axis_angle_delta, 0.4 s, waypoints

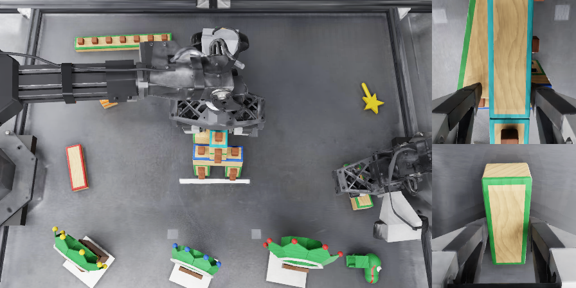R -7 -297 18, 1 0 -100, -14 99 0, 31. L 76 -5 141, 2 1 -100, -3 -100 -1, 40. Camera -156 -1 806, 29 0 -96, 0 -100 0

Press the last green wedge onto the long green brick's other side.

right position: 0.2 2.0 2.5; rotation: 1.00 -0.01 -0.01 5.0; gripper: 0.0
left position: -0.2 -0.1 0.2; rotation: -0.72 -0.19 -0.66 0.4; gripper: 0.0
